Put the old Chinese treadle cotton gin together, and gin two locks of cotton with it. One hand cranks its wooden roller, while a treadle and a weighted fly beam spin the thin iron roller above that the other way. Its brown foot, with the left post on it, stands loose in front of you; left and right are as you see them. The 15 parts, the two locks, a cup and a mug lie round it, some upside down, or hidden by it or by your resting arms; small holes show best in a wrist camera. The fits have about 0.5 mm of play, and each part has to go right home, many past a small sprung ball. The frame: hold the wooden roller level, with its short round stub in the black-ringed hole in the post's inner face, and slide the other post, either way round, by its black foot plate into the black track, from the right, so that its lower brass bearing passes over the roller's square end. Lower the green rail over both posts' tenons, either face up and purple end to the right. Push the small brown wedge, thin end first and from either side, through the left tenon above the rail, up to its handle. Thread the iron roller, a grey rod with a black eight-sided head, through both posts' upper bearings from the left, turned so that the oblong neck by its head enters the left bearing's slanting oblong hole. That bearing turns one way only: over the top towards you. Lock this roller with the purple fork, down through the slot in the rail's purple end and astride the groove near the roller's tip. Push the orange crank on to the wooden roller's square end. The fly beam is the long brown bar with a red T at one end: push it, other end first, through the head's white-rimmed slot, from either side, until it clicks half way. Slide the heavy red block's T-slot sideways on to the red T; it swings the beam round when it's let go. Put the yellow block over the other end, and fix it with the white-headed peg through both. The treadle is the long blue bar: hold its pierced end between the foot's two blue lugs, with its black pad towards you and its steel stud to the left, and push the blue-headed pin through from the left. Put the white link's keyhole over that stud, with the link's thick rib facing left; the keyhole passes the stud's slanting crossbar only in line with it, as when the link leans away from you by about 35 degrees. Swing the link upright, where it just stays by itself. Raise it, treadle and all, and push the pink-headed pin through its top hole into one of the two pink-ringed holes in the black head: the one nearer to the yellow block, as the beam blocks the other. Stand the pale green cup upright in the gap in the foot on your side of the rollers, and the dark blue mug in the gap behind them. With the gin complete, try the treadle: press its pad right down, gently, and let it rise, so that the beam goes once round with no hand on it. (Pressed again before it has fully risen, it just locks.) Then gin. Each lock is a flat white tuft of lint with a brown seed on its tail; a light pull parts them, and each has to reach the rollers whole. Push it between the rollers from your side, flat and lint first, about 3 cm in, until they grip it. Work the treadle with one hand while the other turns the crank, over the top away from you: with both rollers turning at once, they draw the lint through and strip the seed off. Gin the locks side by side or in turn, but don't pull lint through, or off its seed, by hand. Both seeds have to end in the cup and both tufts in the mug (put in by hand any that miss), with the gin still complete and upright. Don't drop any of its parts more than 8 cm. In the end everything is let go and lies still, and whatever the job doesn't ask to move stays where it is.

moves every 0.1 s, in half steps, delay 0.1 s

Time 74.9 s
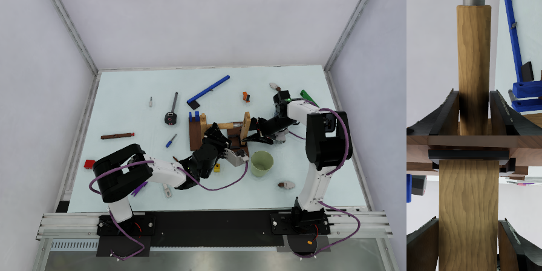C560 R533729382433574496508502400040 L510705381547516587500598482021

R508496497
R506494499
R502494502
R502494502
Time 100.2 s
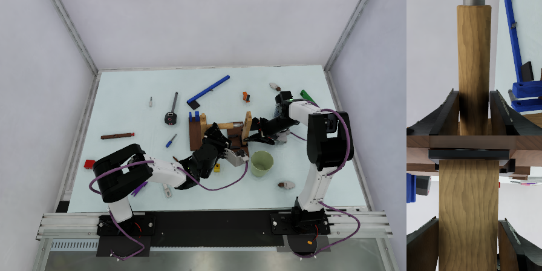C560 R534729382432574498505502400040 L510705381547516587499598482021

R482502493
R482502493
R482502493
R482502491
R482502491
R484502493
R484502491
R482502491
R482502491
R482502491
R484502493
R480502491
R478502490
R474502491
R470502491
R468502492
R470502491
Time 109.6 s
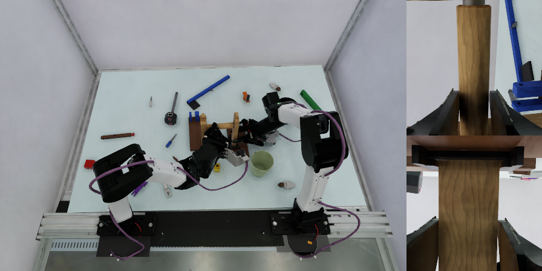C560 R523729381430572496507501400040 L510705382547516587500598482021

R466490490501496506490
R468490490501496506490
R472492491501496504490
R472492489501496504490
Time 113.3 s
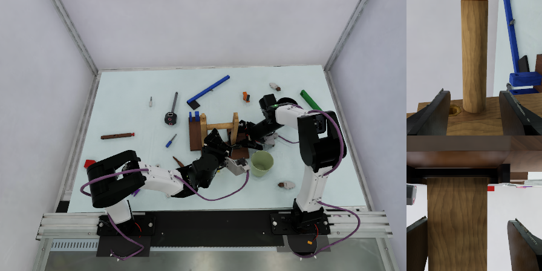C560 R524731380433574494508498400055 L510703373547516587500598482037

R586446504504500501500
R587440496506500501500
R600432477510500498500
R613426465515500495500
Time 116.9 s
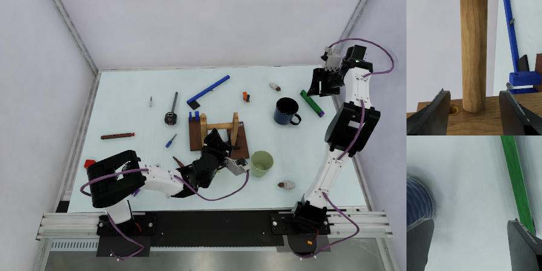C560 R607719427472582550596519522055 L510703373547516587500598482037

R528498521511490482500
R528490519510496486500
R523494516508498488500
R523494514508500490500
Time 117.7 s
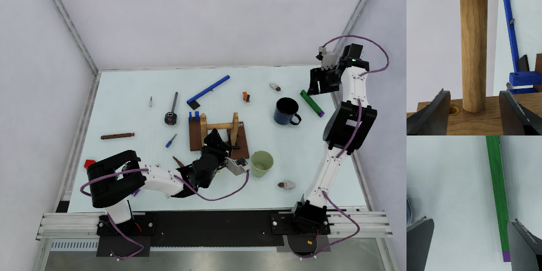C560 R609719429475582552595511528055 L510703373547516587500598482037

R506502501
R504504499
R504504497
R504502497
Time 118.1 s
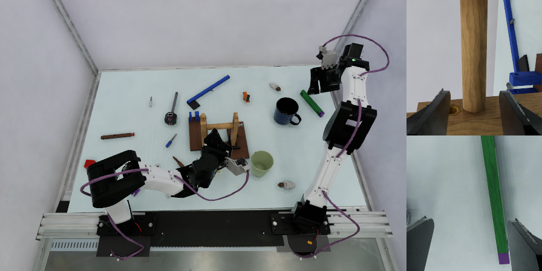C560 R609719430476581553595511528055 L510703373547516587500598482037

hold
hold
hold
hold
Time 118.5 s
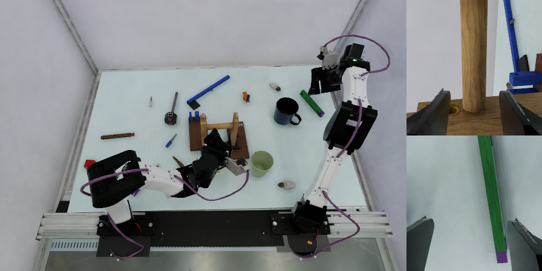C560 R610719429476581553596511527055 L510703373547516587500598482037

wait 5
R495514515501488494500
R494528532503476485500
R490532534503474483500
R486532523501474486500
R480524514499478486500
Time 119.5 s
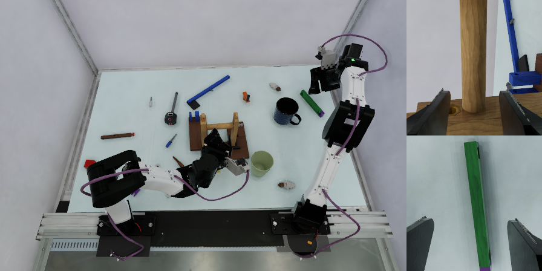C560 R611724434476582552594506534055 L510703373547516587500598482037

R481510516502478487500
R484502513502484489500
R487502506501488492500
R487504496497492494500
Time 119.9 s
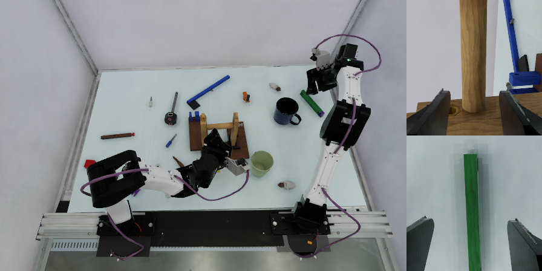C560 R611725436476582552591501541055 L510703373547516587500598482037

R489502496497494496500
R487502496497496496500
R487502496
R487502496
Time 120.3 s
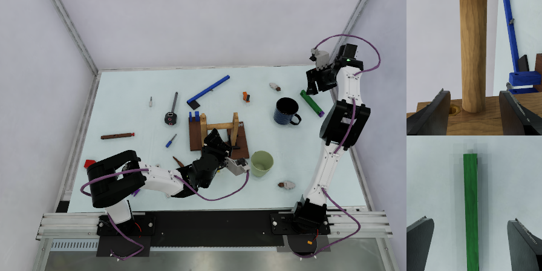C560 R610725436476582552591500542055 L510703373547516587500598482037

R491502496
R495500495
R501500494
R501500496
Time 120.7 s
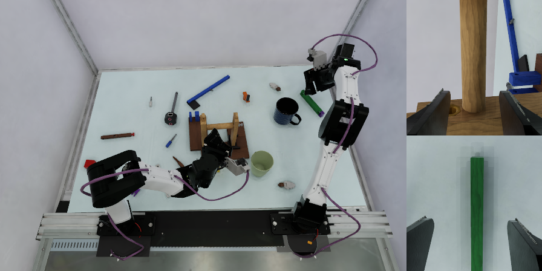C560 R609725436476583551590500543055 L510703373547516587500598482037

R501500496
hold
hold
hold
R500494500
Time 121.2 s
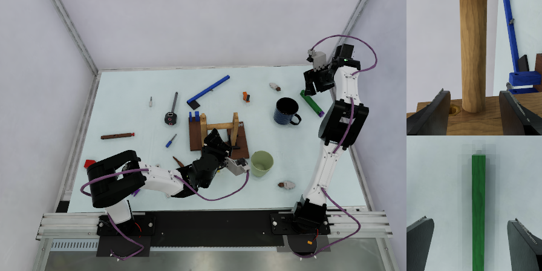C560 R609726435476583550590500543055 L510703373547516587500598482037

R500492502
R500492502
R504506501507500503500
R510520500511498504500
R510532500515498505482
R514520512521498506482
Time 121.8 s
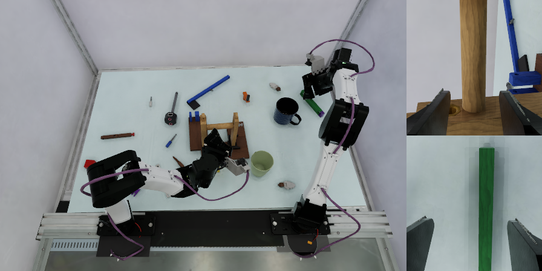C560 R608733432474585547590504544051 L510703373547516587500598482037

R520492523527498503487
R514496522521498504500
R510504519517498503500
R508502519517498503500
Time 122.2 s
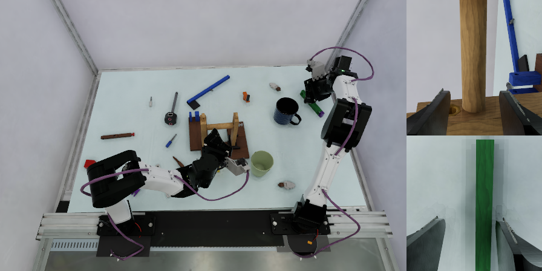C560 R609737432473581551590502544037 L510703373547516587500598482037

R509498517516498501500
R512492518514500501500
R512488518514500501500
R513488518514500501500
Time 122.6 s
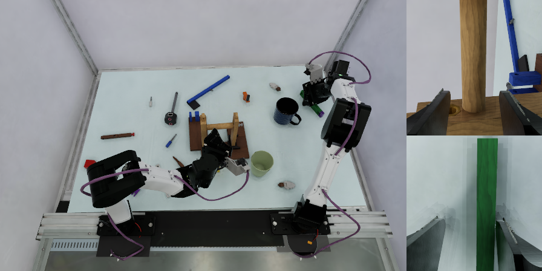C560 R609740432472581552590502544037 L510703373547516587500598482037

R511496516513500502500
R510496512511500502500
R511490514511500502500
R510488512511500502500
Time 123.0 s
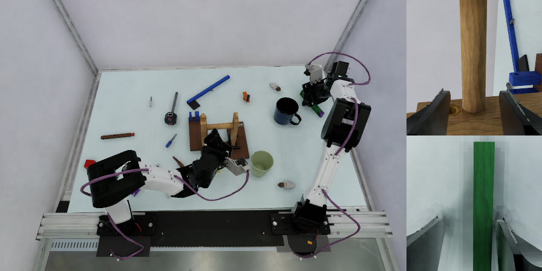C560 R609741433473580553590501544037 L510703373547516587500598482037

R510488510509500502500
R510488510509500502500
R510488510509500502500
R510488508509500502500
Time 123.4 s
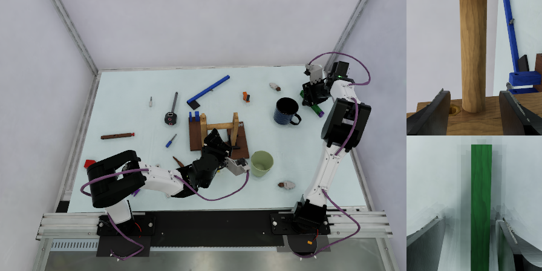C560 R609741433473579554590501544037 L510703373547516587500598482037

R505490507506500501500
R501492504
R499492504
R496492503
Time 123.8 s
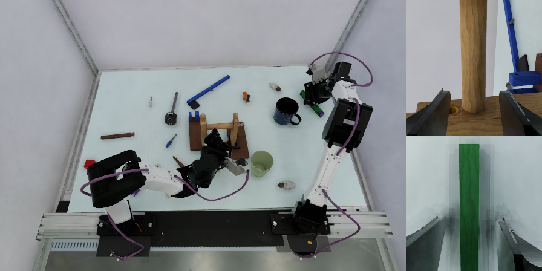C560 R610741434472578556590501544037 L510703373547516587500598482037

R498494500
R498494500
R498494500
R498496500
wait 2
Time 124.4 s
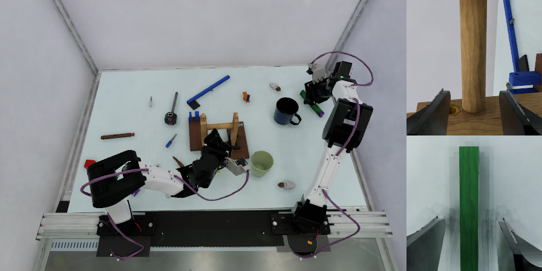C560 R611740434472577557590500544037 L510703373547516587500598482037

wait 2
R496508501
R492512501
R492514501498498500500
R494512501500498500462
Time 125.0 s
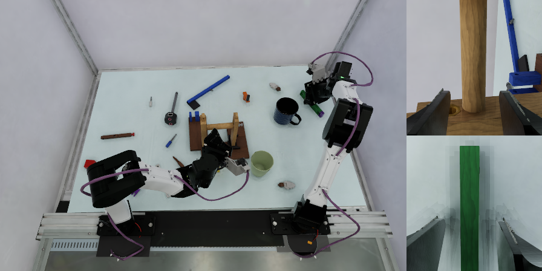C560 R610740434472577557590500544037 L510703373547516587500598482037

R498508502500498500462
R498508502500498500475
R496508503498500500489
R496508503498500500489
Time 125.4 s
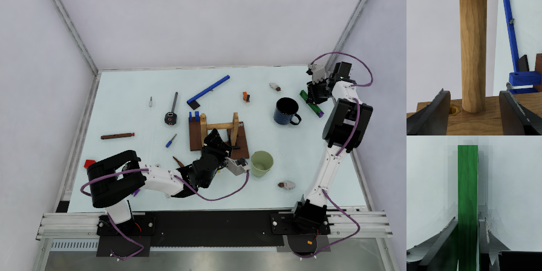C560 R610740434472577557590500544011 L510703373547516587500598482037

R496508501498500500489
R496508501
R498508500
R498508500
R500506500
R500506500
R500506500
R500506500
R500506500
R500506500
R502506500
R502506500
R502506500
R502506502
R502480500 L505488495495500493500
R502456500 L510476490489500484500
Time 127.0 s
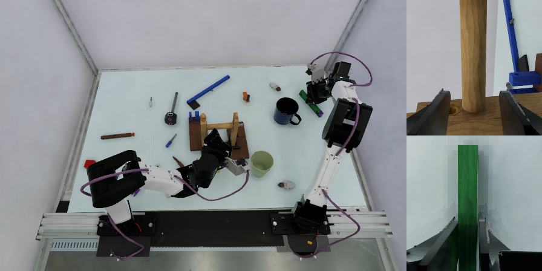C560 R610740435472577557590500544012 L510704373547516587499598482037

R498426498500498500490 L512460486481500475500
R494400499 L514438485479500463500
R470380491508488490490 L510422486476500456500
R446368482514480485490 L504426487473498454500
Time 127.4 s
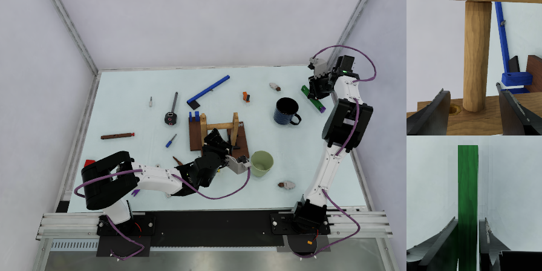C560 R610731437472577558590499545012 L510699372547518586510596474037

R421368468518472476490 L498436488467498455500
R408358464527466471490 L492442489463498454500
R409372458531464468490 L484444493461500454505
R415392461535464467490 L479444496461498452505
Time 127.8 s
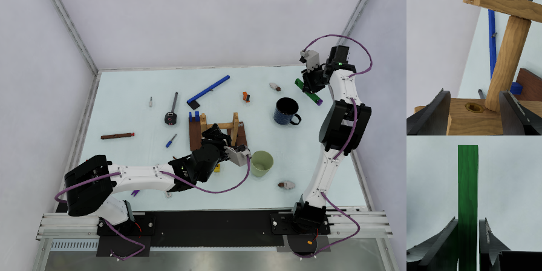C560 R596716432469575558581488558012 L511689370551520584529587461037

R424412463536466465490 L469446500459496453508
R426424465538468464490 L469450500459496453505
R426426463542468466490 L467454498457498453508
R424422463547468467490 L465456496457496453505
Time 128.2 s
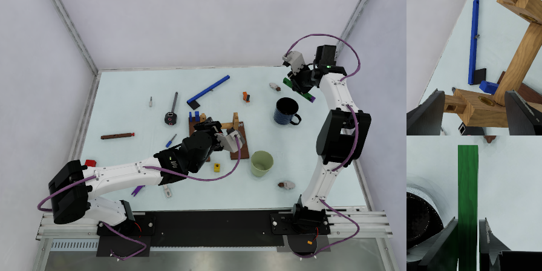C560 R581709425468573561566471569012 L506682372553523582548571448047

R426418463549468467490 L462458495457496453507
R424418465551468468490 L462458493457496453505
R424422465551470468490 L462460493457496453508
R424428463551470470490 L460460491456496451505
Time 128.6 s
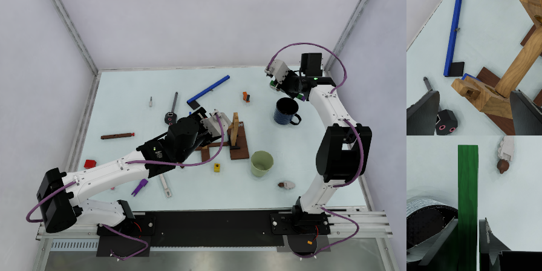C560 R567701418465566566548452573012 L499676373555527579563549440055

R424430461552472472490 L461460489456496451500
R426430461554472474490 L463460487456498451500
R423428459554474476490 L465458486459498453500
R423426459557474477490 L467458486459498453500
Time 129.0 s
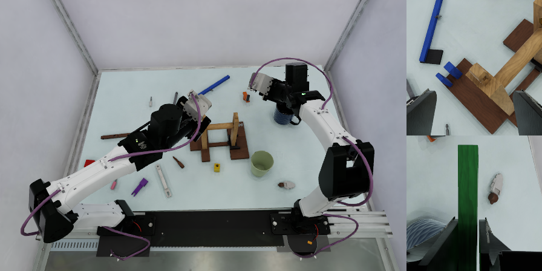C560 R553696411460558571528434570012 L491672375557531576574522436058

R421424460557476479490 L468458483459496453500
R423424459558476481490 L468458483459496453500
R423424455558478485490 L468456483458496451500
R420424454559478487490 L469456485458496451500
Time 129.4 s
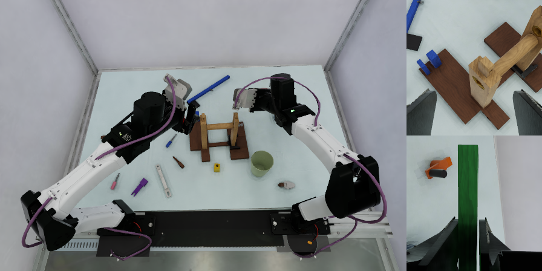C560 R537690403451547574510419558012 L485668375559533574579494439058

R419424450561480491490 L471454485460498450500
R418420450562480493490 L473454487461498452500
R418422444562482497490 L481456485468500457500
R420420442563484499490 L487460486473502462500
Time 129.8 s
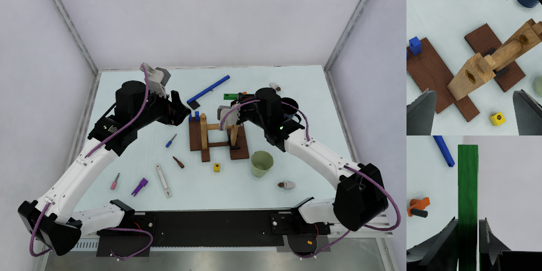C560 R520684394441534573496408539012 L478664377561534572579467448058

R427428438560488503490 L499470484483504473500
R438434440558490507490 L503478485489506484500
R458448451551496511490 L506480487496506491500
R474458460545498512490 L504480489499504494500
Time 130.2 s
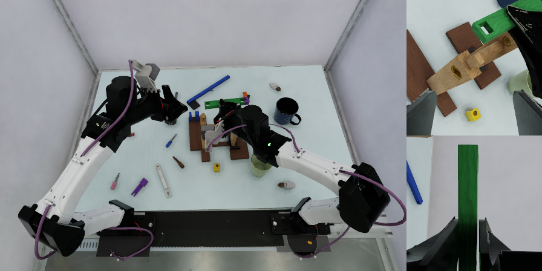C560 R505681384432520570490402518012 L478663376564534569575456451058

R489470472535502514490 L503482493501502494500
R496486478529504513490 L501482496
R506502489522506510490 L499482496
R511516494518508509490 L500484498
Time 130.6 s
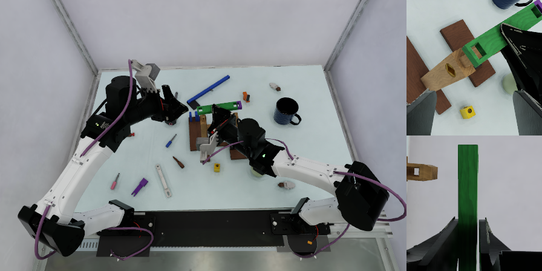C560 R501681380429510570493401507012 L478662375566533568574454451058

R514506497514506508490 L498490498
R516492497512506508490 L500496498
R516484499510506508490
R518486499509506506490
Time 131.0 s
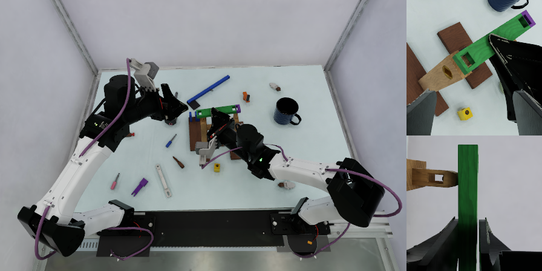C560 R501683380429508570493400505012 L478661375566532568573454450058

R518488499507506507490
R518490497507506505490
R516490497507506505490
R512486498505504505490
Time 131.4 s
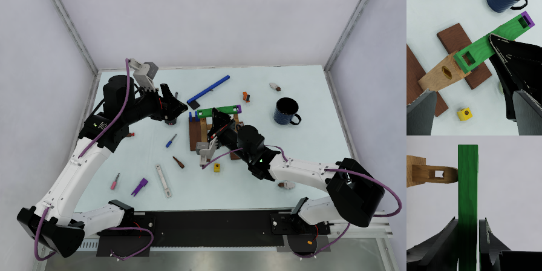C560 R502684380430507572494400503012 L478660375566532568573454450058

R508482499505502505490
R504484497
R502488498
hold
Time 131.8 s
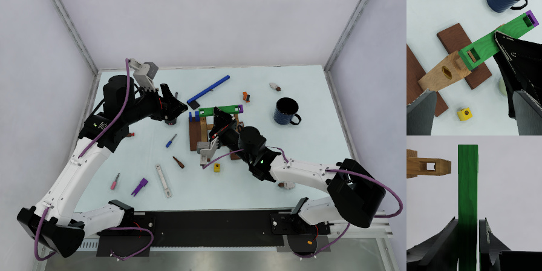C560 R503681379431503573496400501012 L478660375566532568573454450058

hold
R498506500
R498506500
R498506500
R498506500
R498506500
R498506500
R498506500
R498506500
R500514502
R501520504
R501526504
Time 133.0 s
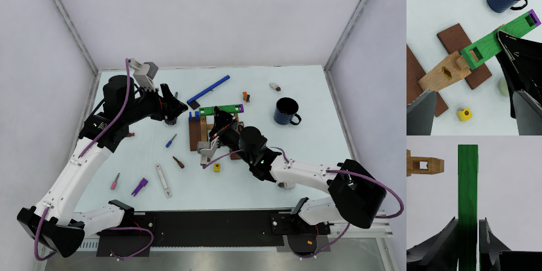C560 R503682379431503573496400501012 L478661375566532568573454450058

R498524502
R497520505
R497516505
R497520505
